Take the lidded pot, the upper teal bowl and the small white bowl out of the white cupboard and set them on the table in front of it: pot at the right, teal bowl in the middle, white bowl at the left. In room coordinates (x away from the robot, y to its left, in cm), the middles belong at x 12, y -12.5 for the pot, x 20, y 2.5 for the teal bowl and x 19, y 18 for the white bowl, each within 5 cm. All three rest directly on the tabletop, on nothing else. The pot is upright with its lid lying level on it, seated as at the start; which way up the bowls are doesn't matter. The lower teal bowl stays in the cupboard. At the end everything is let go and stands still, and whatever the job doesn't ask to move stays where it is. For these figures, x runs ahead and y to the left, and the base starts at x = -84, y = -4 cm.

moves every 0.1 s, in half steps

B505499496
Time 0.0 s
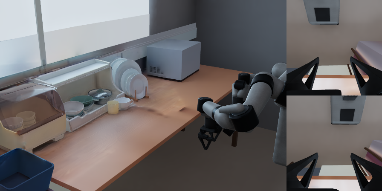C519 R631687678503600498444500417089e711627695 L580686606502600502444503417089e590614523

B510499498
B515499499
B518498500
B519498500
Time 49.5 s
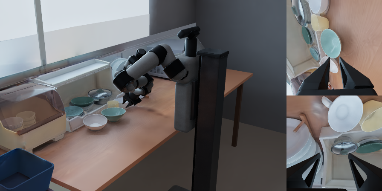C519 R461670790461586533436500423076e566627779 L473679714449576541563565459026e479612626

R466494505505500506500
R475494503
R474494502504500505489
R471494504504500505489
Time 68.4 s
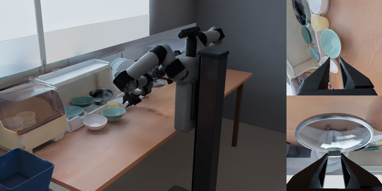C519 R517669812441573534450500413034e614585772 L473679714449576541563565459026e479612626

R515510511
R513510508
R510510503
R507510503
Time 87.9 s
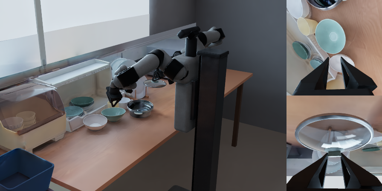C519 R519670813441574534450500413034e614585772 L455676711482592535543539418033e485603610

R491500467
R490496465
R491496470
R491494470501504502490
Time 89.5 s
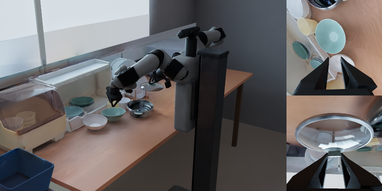C519 R513669792443573538447502415034e615584771 L455676711482592535543539418033e485603610

R487498462
R486498463500502500490
R486496463
R486496461e488494497
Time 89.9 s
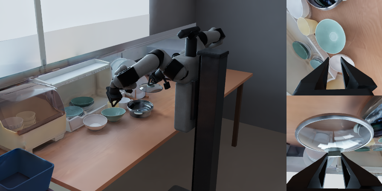C519 R511669786444573539446502416034e614585771 L455676711482592535543539418033e485603610

R489496464e488492497
R484488475504500502490
R478480484506502505490
R485492469
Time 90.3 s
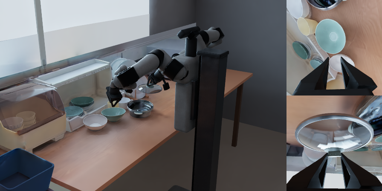C519 R509668780444573540445502417034e612584771 L455676711482592535543539418033e485603610

R488498459500500500490
R489500461
R489498461e481494501
R489498461498502501490e478492501
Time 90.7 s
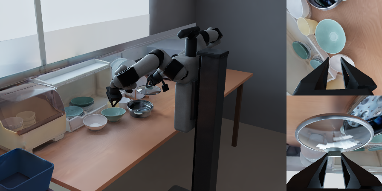C519 R508669773445574539444502417034e610585772 L455676711482592535543539418033e485603610

R487492468
R482488481505502504490
R490496473
R490498463
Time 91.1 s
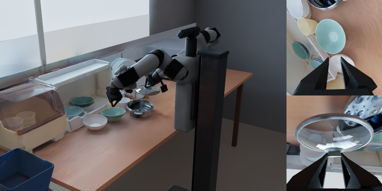C519 R506667770445572542443504418034e608585773 L455676711482592535543539418033e485603610

R491500460498500501490e475494503
R490502463e472492503
R487496465
R482490476504502502490
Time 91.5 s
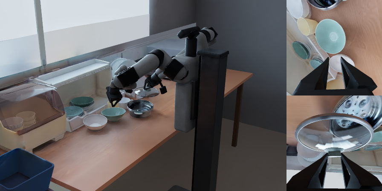C519 R504668763445572542442503418034e603585774 L455676711482592535543539418033e485603610

R491498470
R493500466
R493504463497500500490e470496502
R492508469e465494503
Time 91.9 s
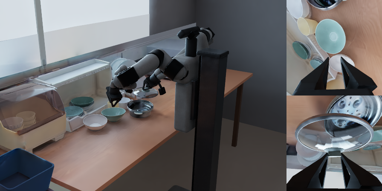C519 R503668757445573542442503419034e598585775 L455676711482592535543539418033e485603610

R490504473
R487500485
R493504483
R494506482500502500490
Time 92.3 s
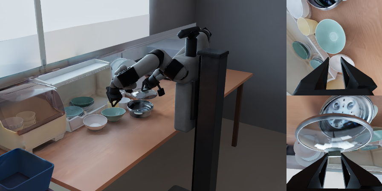C519 R501668753445572543442503419034e594585775 L455676711482592535543539418033e485603610

R495508484e470494499
R497510482e470492497
R497504485
R489498488
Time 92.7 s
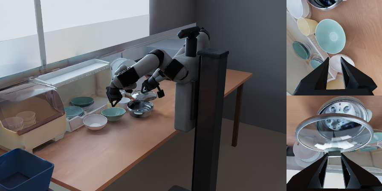C519 R501669751446573542441503419034e590585775 L455676711482592535543539418033e485603610

R494500492
R495502494
R495504494e478494496
R494506492e475492496
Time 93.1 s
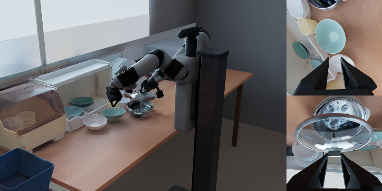C519 R499669749445572543441503419034e587585775 L455676711482592535543539418033e485603610

R496506491
R496506491
R497506492
R498508494
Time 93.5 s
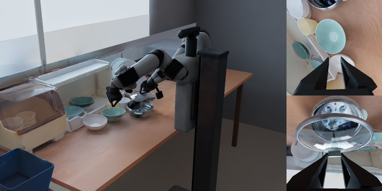C519 R498670748445572542441503419034e584584775 L455676711482592535543539418033e485603610

R499510491
R499510491e476498498
R501508494e480496497
R502504499
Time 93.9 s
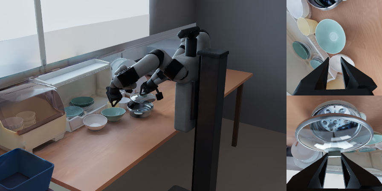C519 R498672747446573543441504420034e582584775 L455676711482592535543539418033e485603610

hold
hold
R492510503
R487518507
R487522507
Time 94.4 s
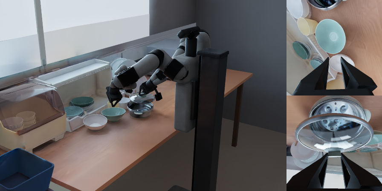C519 R497673749446572544440505420034e580585775 L455676711482592535543539418033e485603610

R488522501
R488518501
R490514500
R493514500
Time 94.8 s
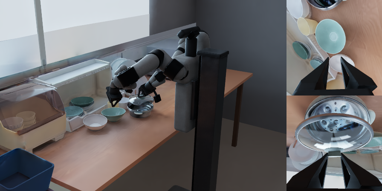C519 R495677750446572544441504420034e578587775 L455676711482592535543539418033e485603610

R492514499500500500490
R493514500e483506500
R493512497
R497514500
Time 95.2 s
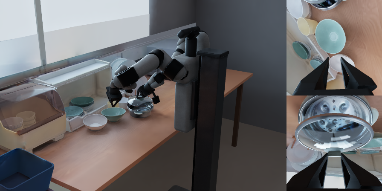C519 R493678750446571544441504420034e576589776 L455676711482592535543539418033e485603610

R500514500
R502516499
R503514498
R502514496
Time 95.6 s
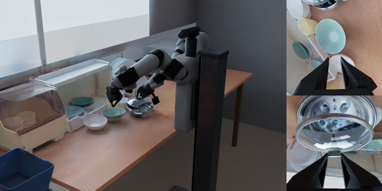C519 R493680751446572544440505420034e575589776 L455676711482592535543539418033e485603610

R502516496
R504516495
R504516495
R503516498
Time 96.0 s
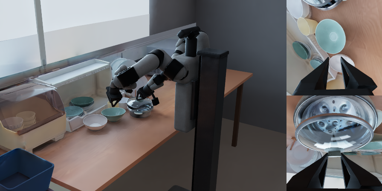C519 R493682751446572544440505420034e574591776 L455676711482592535543539418033e485603610

R503514498
R504512495
R504514495
R502512496
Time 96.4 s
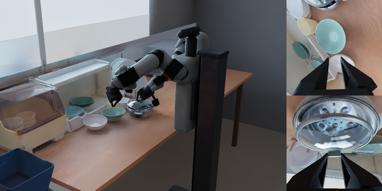C519 R493683751446572544440505420034e573592776 L455676711482592535543539418033e485603610

R502508496
R504506495499500498519
R502504496499500498519
R502504496499500498518
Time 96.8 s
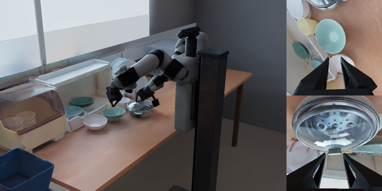C519 R493683751446572544440505420050e573592776 L455676711482592535543539418033e485603610

R503504498
R503504498
R503504498
hold
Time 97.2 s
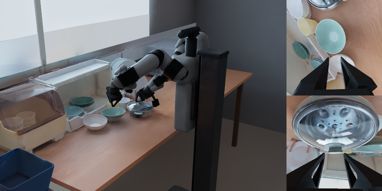C519 R493684750446572544440505420052e573592776 L455676711482592535543539418033e485603610

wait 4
R506492495
R515484489
R517476486
R520474493
R519474496
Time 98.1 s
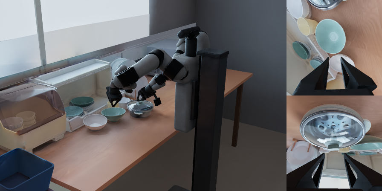C519 R496681747446573543441504419052e575590776 L455676711482592535543539418033e485603610

R513482498
R513480498
R516476495
R520474493
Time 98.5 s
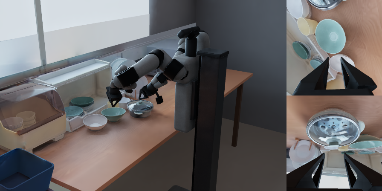C519 R498677745446573543441504419052e577587775 L455676711482592535543539418033e485603610

R513480498
R512482499
R513482498
R510488500
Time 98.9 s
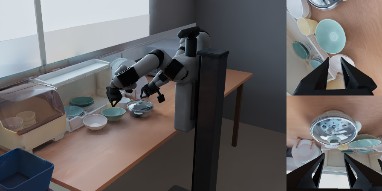C519 R501674743446573543441504419052e579585775 L455676711482592535543539418033e485603610

R504492505
R502496506
R501496504
R501496504
R501496504
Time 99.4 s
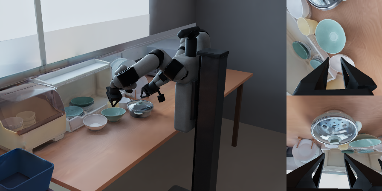C519 R501674744446573543441504420052e580585775 L455676711482592535543539418033e485603610

R501496502
hold
hold
hold
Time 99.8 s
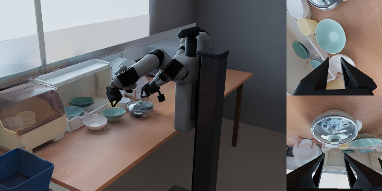C519 R501673744446572544441504420052e580585774 L455676711482592535543539418033e485603610

hold
hold
hold
hold
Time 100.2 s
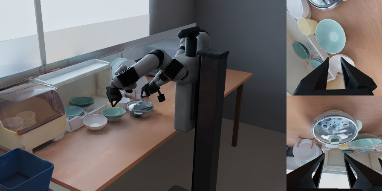C519 R501673744446572544441504420052e580585774 L455676711482592535543539418033e485603610

hold
hold
hold
hold
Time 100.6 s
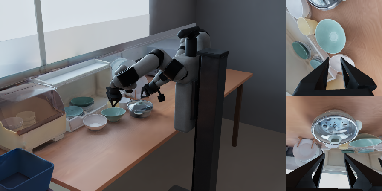C519 R501673744447572544441504420052e580585774 L455676711482592535543539418033e485603610

hold
hold
hold
hold
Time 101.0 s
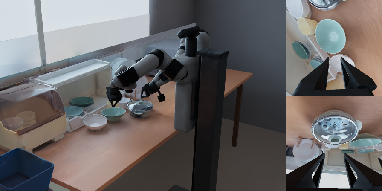C519 R501673744446572544441504420052e580585774 L455676711482592535543539418033e485603610

done
